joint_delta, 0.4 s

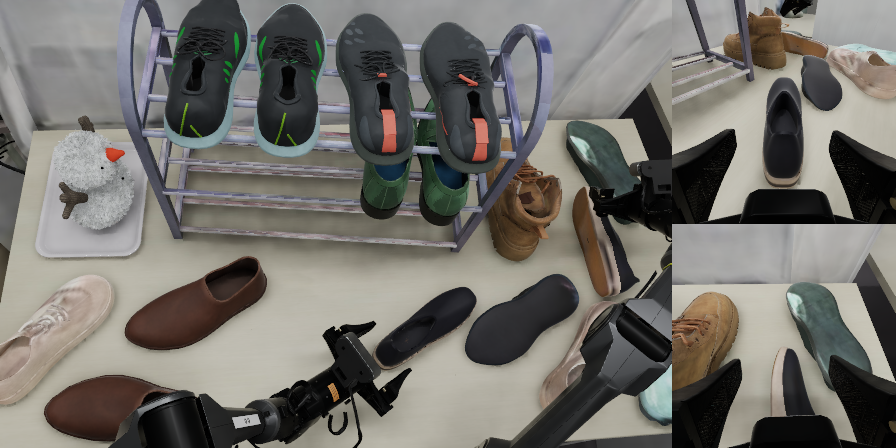R joints -49 139 -124 44 53 -69, 498 -648 142, 74 2 -67, 4 -100 1, 86. L joints -70 125 -56 -17 -44 7, 216 -175 87, 51 -79 -34, -84 -54 1, 92. Camera -3 6 1046, 43 -10 -90, -5 -99 9

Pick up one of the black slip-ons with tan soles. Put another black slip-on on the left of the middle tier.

R485529467490539504499 L500500500500500500499
